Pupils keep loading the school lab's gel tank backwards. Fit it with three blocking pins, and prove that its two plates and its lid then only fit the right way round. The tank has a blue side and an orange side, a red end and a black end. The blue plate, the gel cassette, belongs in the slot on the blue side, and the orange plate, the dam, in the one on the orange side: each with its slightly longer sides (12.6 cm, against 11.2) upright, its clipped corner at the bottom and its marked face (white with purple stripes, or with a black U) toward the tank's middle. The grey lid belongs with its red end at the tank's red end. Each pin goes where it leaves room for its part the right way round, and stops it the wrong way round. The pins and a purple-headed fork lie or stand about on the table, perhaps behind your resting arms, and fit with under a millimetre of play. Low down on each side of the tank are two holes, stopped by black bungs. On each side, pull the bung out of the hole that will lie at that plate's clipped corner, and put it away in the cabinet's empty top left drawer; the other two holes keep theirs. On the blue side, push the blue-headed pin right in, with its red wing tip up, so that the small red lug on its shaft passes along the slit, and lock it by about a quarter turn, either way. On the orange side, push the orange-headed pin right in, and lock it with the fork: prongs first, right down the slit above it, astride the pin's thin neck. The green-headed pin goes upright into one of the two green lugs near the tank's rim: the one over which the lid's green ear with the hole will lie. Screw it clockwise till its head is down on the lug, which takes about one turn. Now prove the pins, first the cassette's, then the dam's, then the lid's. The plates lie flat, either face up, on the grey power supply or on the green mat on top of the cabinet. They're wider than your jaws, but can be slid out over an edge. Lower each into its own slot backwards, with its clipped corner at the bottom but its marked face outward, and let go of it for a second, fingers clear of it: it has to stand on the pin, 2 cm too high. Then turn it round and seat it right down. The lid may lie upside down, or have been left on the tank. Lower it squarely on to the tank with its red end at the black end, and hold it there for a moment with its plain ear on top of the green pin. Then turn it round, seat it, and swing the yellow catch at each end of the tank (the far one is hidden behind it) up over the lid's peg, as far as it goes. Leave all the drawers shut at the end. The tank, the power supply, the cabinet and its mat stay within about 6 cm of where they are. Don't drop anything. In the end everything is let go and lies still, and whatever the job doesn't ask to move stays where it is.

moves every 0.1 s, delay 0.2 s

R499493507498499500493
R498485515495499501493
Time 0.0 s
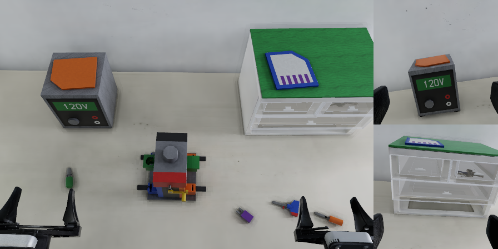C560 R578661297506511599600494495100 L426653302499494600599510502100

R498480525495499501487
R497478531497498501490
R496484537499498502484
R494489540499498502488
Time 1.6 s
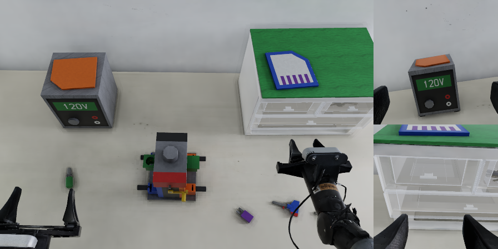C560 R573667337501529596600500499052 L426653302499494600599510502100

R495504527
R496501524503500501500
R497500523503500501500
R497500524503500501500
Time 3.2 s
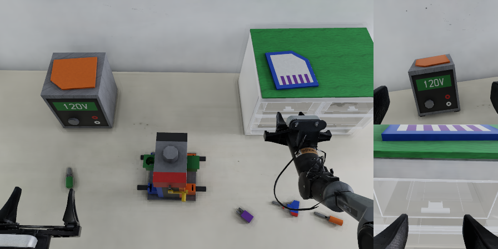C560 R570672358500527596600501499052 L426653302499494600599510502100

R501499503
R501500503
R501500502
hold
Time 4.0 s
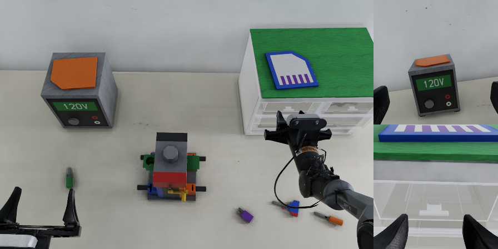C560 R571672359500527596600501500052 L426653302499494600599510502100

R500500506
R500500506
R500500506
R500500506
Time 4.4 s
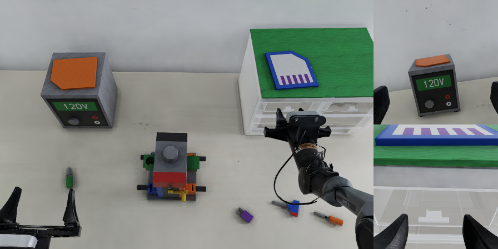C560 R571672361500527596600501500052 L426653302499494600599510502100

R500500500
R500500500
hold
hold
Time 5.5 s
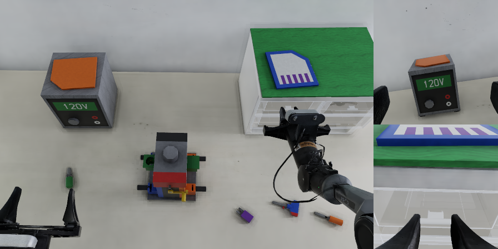C560 R570672362500528596600501500028 L426653302499494600599510502100

R501500499500501500473
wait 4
R500501488
R499501477500500500490
R499501468
R500501465
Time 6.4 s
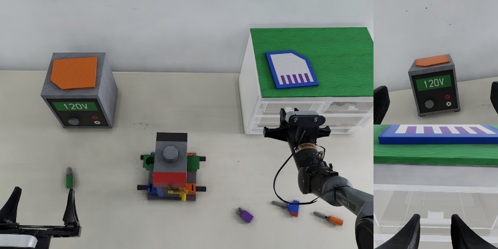C560 R570672359500527596600501500029 L426653302499494600599510502100

R499501477
R499501480
R499500481
R500501479
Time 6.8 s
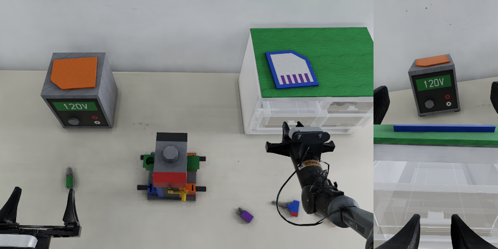C560 R571672349500527596600501500029 L426653302499494600599510502100

R499501485
R499500488
R499500490
R499500490
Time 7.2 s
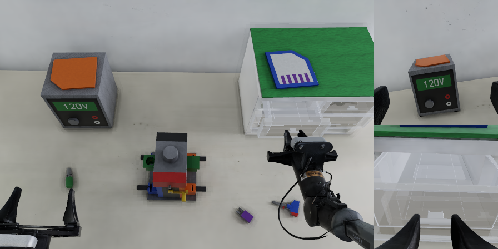C560 R571672343500527596600501500029 L426653302499494600599510502100

R499500491
R499500491
R499500491
R499500492
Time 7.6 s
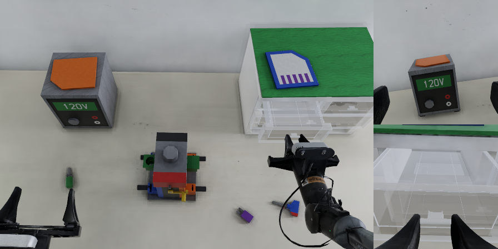C560 R571672340500527596600501500029 L426653302499494600599510502100

R499500495
R499500498
hold
hold
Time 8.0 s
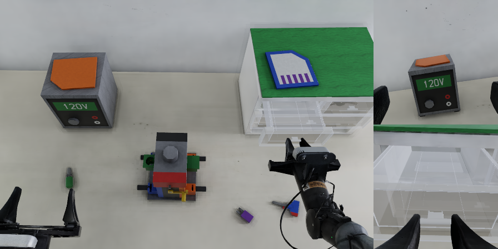C560 R571672338500527596600501500029 L426653302499494600599510502100

hold
R499500500500499500519
R499500500500499500519
R499500500500499500515
hold
R499498501
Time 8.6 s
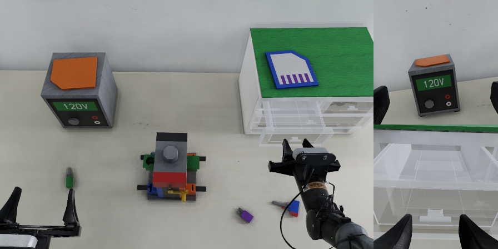C560 R571672338500528596600501500046 L426653302499494600599510502100

R499498501
hold
R500499489
R500499477
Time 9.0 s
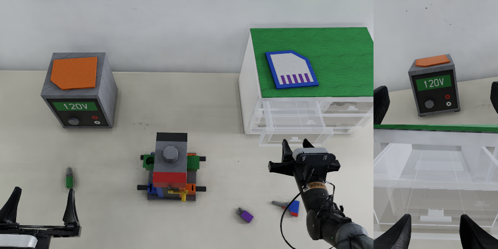C560 R571672338499528596600500500046 L426653302499494600599510502100

R492504472498496497500
R484508474497491493500
R475512484496486489500
R469514492495482486500
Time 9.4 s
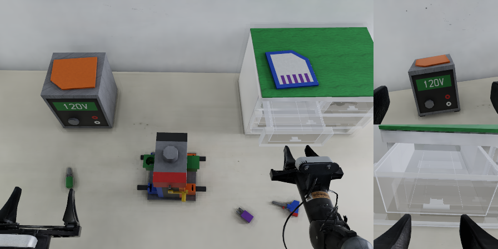C560 R569672331497527596600499503046 L426653302499494600599510502100

R466514498495480485500
R465515501495480485500
R465515503496480485496
R465515504496480485500
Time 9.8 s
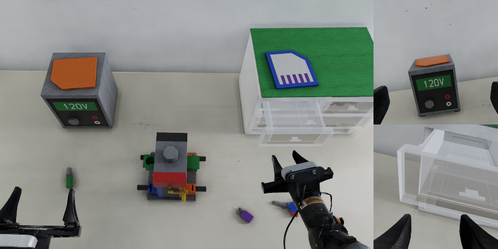C560 R560675329483533593596486523046 L426653302499494600599510502100

R466516504497479484500
R467517503497479484500
R467518502497479484500
R468518502497480485500
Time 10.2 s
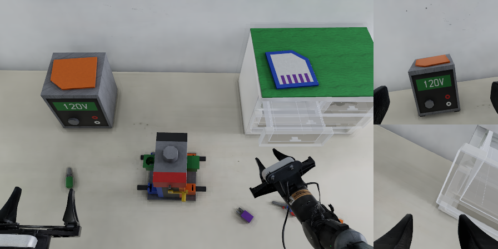C560 R549679331468539586586473544043 L426653302499494600599510502100

R469518502498480485500
R470519501498480485500
R471520501498479484500
R471520500499479484500
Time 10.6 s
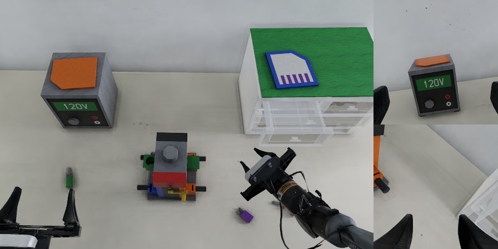C560 R539683332456547577569462562043 L426653302499494600599510502100

R472521501499480485500
R473522501499480485500
R474524503500480485500
R475525504500480484500
